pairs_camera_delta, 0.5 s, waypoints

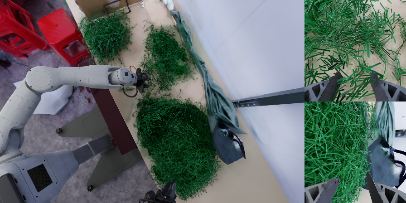R 95 385 738, 54 -47 70, 57 -41 -72, 36. L -13 -124 978, 59 -1 81, 14 99 -8, 38. Camera 1029, 0 -8 -100

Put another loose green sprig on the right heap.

R: position x=+0 y=+0 z=+0 rotation rx=-0.1 ry=+0.0 rz=+0.0 grip=+1 | L: position x=+33 y=+82 z=-148 rotation rx=-0.2 ry=+1.6 rz=+8.1 grip=-38
